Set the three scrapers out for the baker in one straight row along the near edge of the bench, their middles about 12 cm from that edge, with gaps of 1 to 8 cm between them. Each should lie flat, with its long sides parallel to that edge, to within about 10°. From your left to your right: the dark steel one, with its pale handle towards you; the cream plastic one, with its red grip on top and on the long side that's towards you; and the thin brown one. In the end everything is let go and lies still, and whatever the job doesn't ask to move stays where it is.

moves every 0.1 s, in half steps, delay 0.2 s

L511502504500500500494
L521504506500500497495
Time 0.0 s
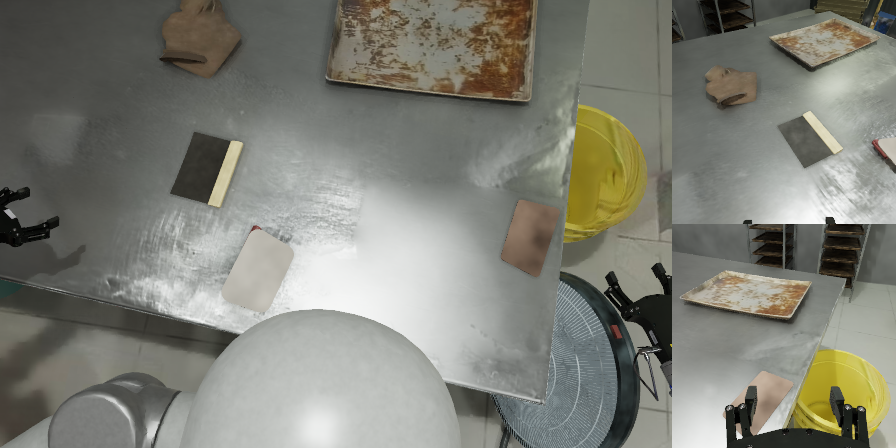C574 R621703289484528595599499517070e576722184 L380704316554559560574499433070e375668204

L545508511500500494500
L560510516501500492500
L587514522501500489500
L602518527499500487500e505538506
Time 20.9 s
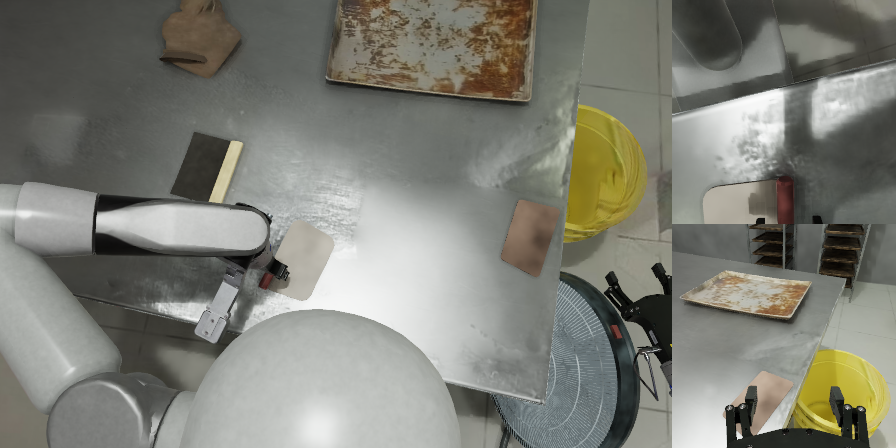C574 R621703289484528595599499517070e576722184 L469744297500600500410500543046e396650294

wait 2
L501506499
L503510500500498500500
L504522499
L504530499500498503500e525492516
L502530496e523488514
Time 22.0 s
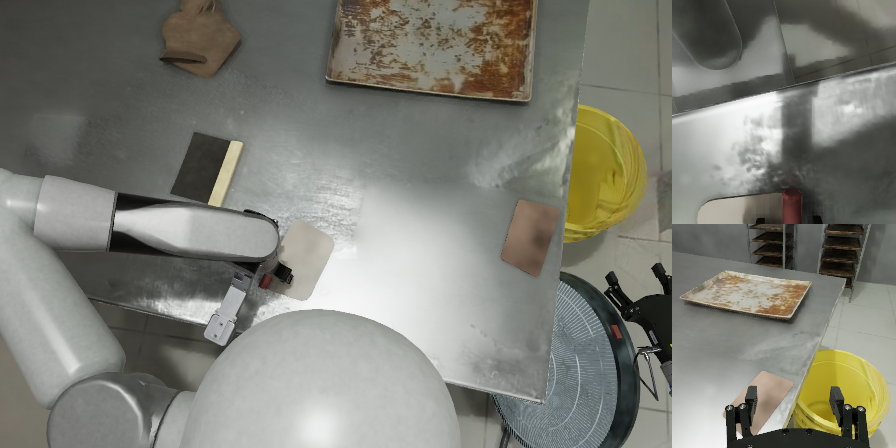C574 R621703289484528595599499517070e576722184 L470751296499600500409499542046e400650297

Le504490502
Le503490500
hold
hold
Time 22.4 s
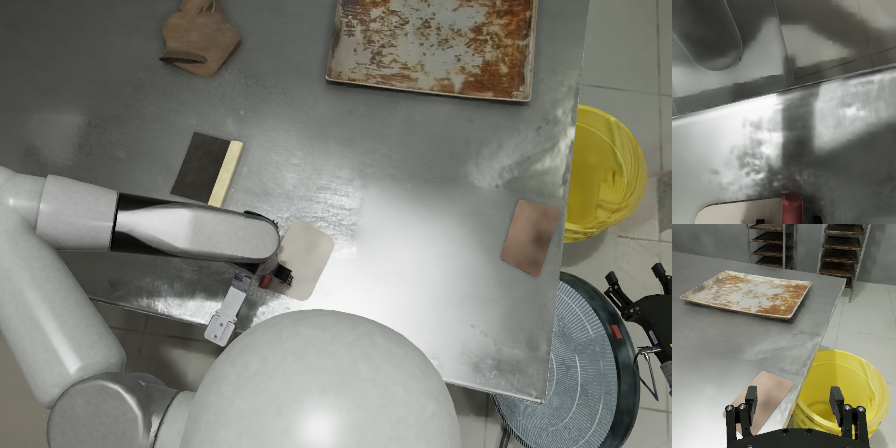C574 R621703289484528595599499517070e576722184 L470752296499600499409500542046e401650297

hold
L501500501501498499460
L501500501501498499460
L500500500500500500467
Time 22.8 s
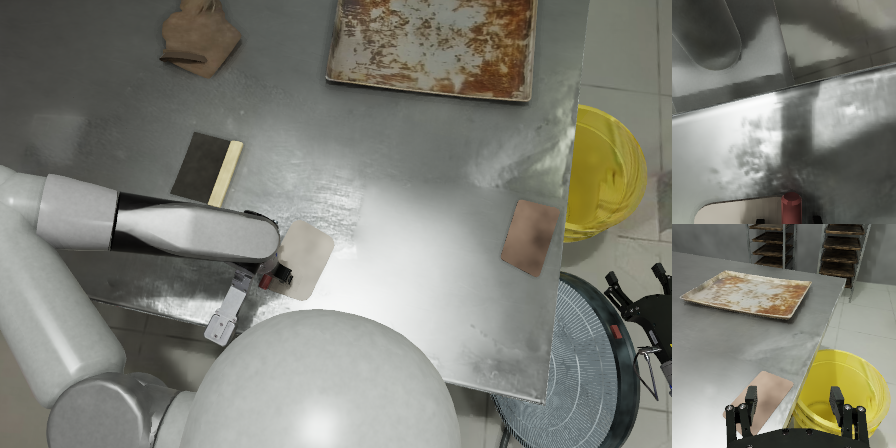C574 R621703289484528595599499517070e576722184 L470752296499600500409499542039e401649297

L500500500500500500482
L500500500500500500482
L500500500500500500482
L500488500
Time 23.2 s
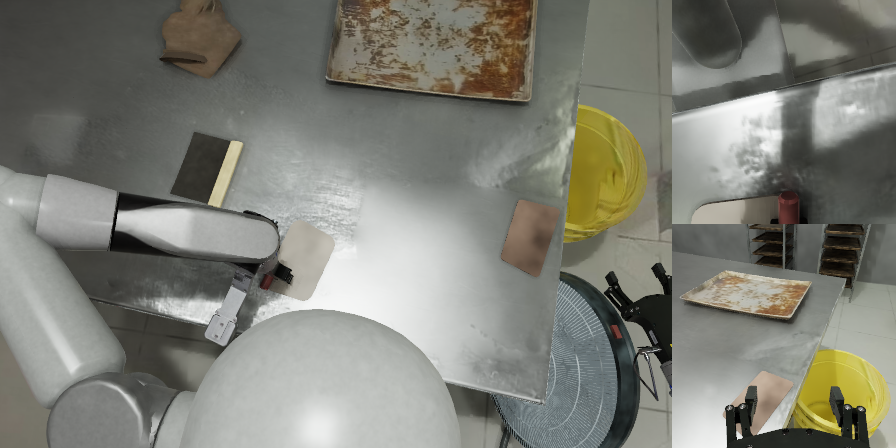C574 R621703289484528595599499517070e576722184 L470752296500600500409500541019e401649297

L500476500
L501470501
L501468501
L500468503
L500480503e502472496
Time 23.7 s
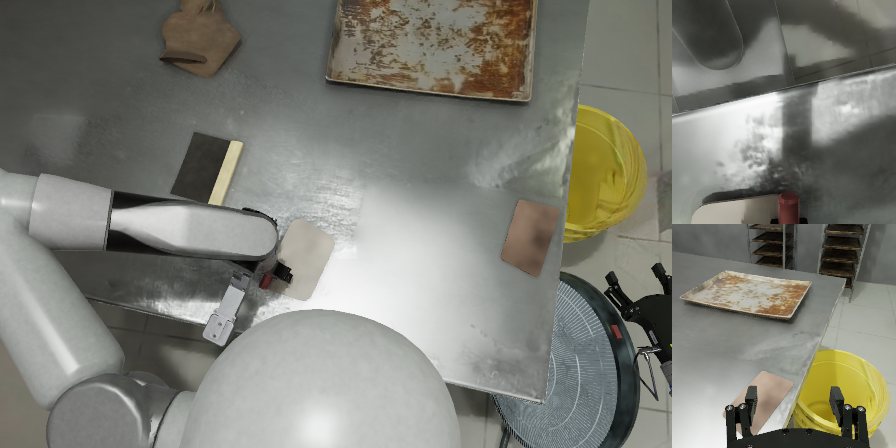C574 R621703289484528595599499517070e576722184 L470748296499600500409500541019e400647296

L500492503e506478498
hold
hold
hold
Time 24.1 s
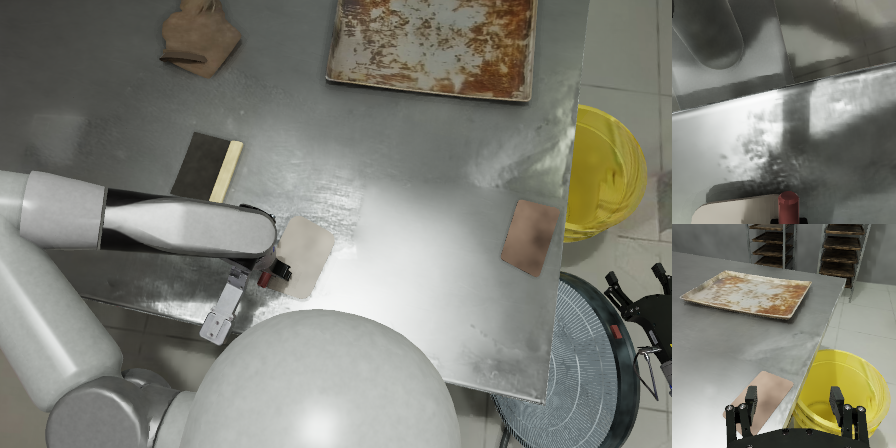C574 R621703289484528595599499517070e576722184 L470744296499600500409499541019e400643295

hold
L506496498500496500490
L509494495500492500490
L517492493500482500490
L529490488500470500490
L539494481500460500490e545484521
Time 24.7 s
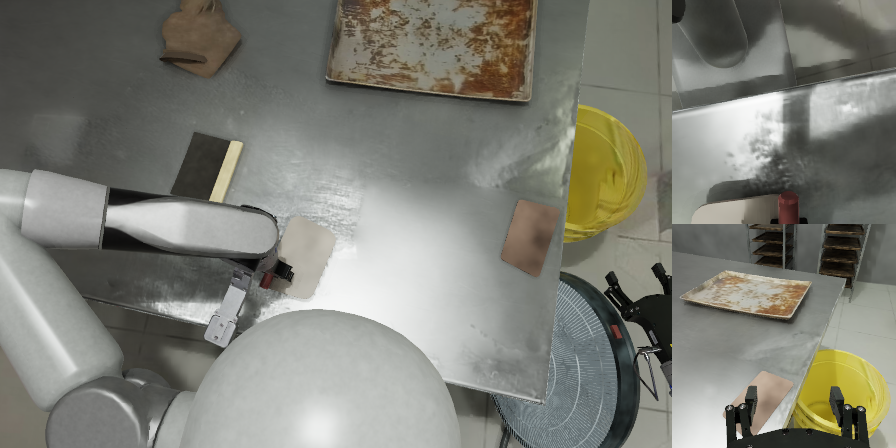C574 R621703289484528595599499517070e576722184 L471743296500600500407500536019e402643296

L547498477500454500490e555486526
L548498479501454501490
L550500477500454500490
L548502476500452500490
